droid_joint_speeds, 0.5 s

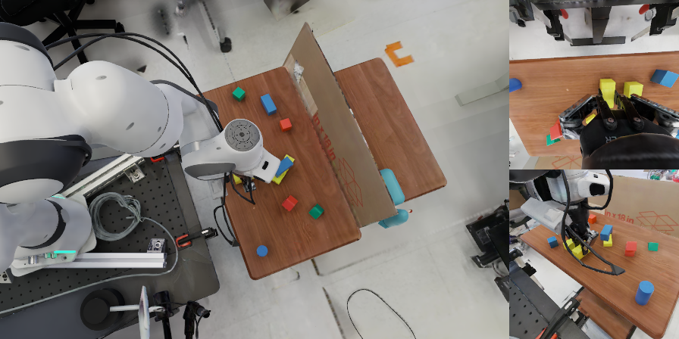R joints 5 30 -3 -134 8 164 -5, 498 3 28, -2 1 -100, 0 100 1, 28. Camera 447 -238 1029, 8 24 -97, 95 -31 0

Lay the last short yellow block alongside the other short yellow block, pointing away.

[0.00, 0.00, 0.00, 0.00, 0.00, 0.00, 0.00, 0.95]
